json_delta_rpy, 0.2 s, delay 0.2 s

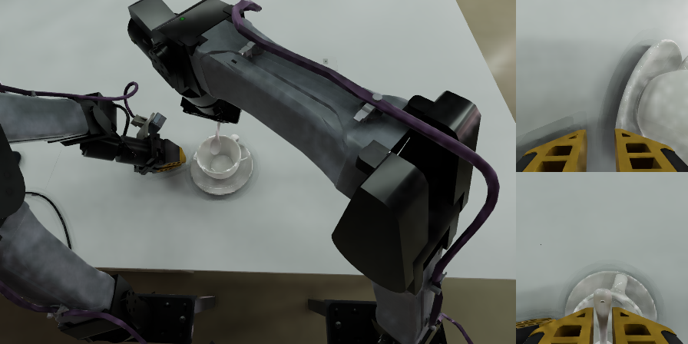R 373 84 170, 46 -1 -89, -22 -97 -10, 8. L 330 202 28, 18 -70 -70, 6 -70 71, 14. Camera 54 -4 568, 42 3 -91, 3 -100 -2

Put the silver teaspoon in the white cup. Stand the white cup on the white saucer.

{"right": {"position": {"x": 0.3, "y": -0.5, "z": -19.2}, "rotation": {"roll": -0.1, "pitch": 0.3, "yaw": 0.3}, "grip": 0.00}}
